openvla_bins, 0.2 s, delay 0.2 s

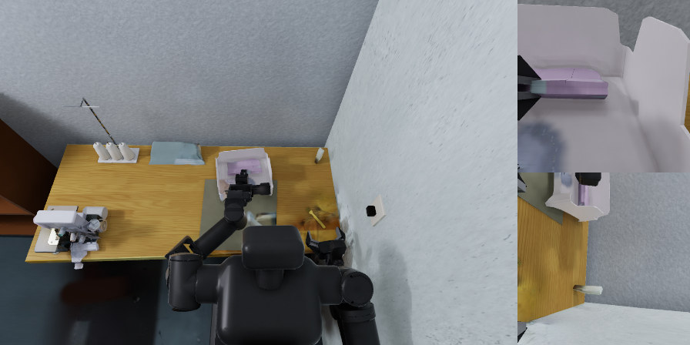R 246 215 1207, -15 -73 67, 99 -11 9, 107. L -66 1 1447, 6 -48 87, 5 88 48, 7. Camera 1338, 1 -48 -88

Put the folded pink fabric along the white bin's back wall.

128 128 128 128 128 128 255 128 128 128 128 128 128 16
